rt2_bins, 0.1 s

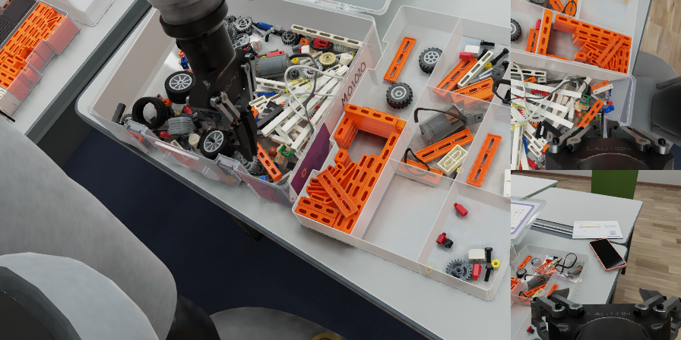R 301 -333 183, 79 19 -58, 26 -97 3, 101. L 270 54 56, -31 -18 -93, -92 -17 34, 11. Camera 67 -355 715, 24 50 -84, 50 -80 -33

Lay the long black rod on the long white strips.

0 128 128 128 128 128 128 0 127 127 124 129 128 128 229
